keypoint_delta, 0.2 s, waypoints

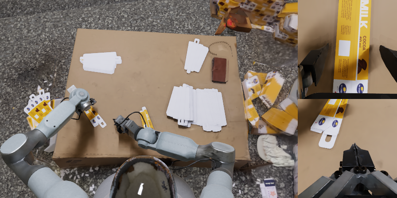R -183 1331 374, -64 60 48, 61 1 80, 0. L -345 1365 450, -10 98 14, 76 -2 64, 71. Camera 1389, 1 94 35, 100 -1 0

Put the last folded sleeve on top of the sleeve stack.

R503491503499498501499498501 L499501500501501502494499496
